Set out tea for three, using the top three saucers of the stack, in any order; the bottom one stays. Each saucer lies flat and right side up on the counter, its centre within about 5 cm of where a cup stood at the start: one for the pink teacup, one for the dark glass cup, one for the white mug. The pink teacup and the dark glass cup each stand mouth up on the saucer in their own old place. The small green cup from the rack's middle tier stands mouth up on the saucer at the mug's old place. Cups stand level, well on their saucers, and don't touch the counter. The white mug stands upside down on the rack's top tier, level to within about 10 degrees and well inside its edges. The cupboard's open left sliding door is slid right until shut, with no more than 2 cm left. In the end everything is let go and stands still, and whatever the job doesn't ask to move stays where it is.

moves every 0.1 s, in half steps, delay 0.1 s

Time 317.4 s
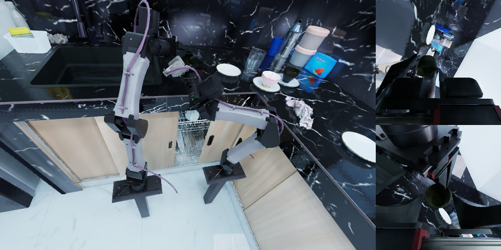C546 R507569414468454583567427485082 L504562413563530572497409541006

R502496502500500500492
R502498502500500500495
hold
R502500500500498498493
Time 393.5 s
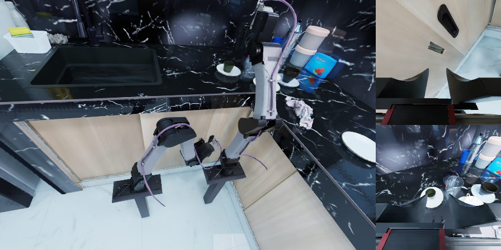C546 R572557439523508597597497478059 L533699396527545585560561449049

hold
hold
hold
hold
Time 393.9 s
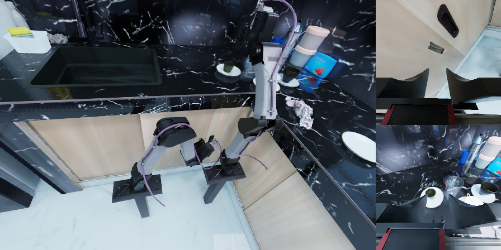C546 R572557439523508597597497478059 L533699396527545585560561449049

hold
hold
hold
hold
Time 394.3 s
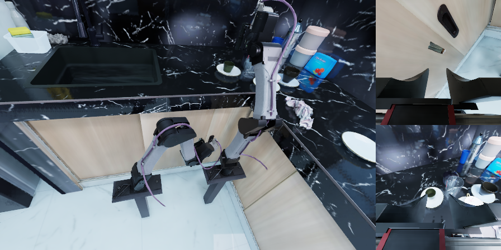C546 R572557439523508597597497478059 L533699396527545585560561449049

done
